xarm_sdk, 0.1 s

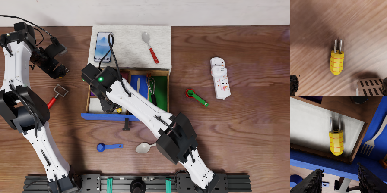R 296 80 123, 3 -1 -100, 31 -95 2, 38. L 482 364 82, 13 -12 -98, -66 -75 1, 92. Camera 75 -21 866, 32 -1 -95, -1 -100 1
right.set_servo_cartesian([296.4, 79.7, 123.5, 179.1, -1.3, 18.1])
right.set_gripper_position(348)
left.set_servo_cartesian([482.3, 364.5, 81.8, 179.4, -10.1, -40.9])
left.set_gripper_position(840)

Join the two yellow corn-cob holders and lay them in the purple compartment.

right.set_servo_cartesian([298.1, 83.9, 115.8, 179.7, 0.1, 18.6])
right.set_gripper_position(343)
left.set_servo_cartesian([481.2, 370.1, 82.2, 180.1, -9.5, -45.1])
left.set_gripper_position(849)
